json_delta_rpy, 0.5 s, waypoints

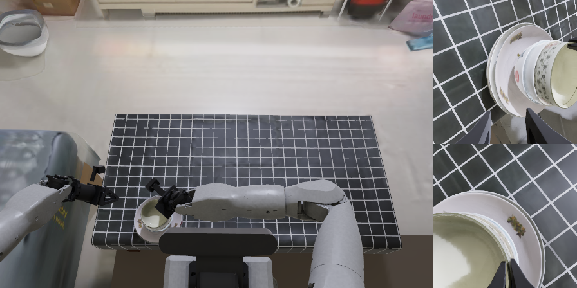R 406 215 139, 25 47 -85, 81 -58 -7, 4. L 409 392 176, 7 -64 -76, -34 -74 59, 28. Camera 61 -8 1307, 45 2 -89, 1 -100 -2

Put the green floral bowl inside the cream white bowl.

{"right": {"position": {"x": 0.9, "y": -0.4, "z": -20.7}, "rotation": {"roll": 0.7, "pitch": 0.9, "yaw": -0.1}, "grip": 0.00}, "left": {"position": {"x": 0.0, "y": -0.2, "z": 0.0}, "rotation": {"roll": 0.0, "pitch": 0.1, "yaw": 0.0}, "grip": 0.33}}
